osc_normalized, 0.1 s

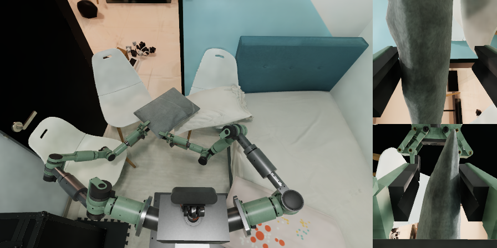R 501 205 204, 40 92 -3, -3 4 100, 33. L 589 298 198, 75 -66 1, 1 0 -100, 59. Camera -170 21 1353, 55 1 -83, 1 -100 -1

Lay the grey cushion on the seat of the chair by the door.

[0.023, 0.086, -0.049, -0.010, 0.006, 0.036, 1.00, 0.012, 0.097, -0.049, -0.005, 0.007, 0.034, 0.51]
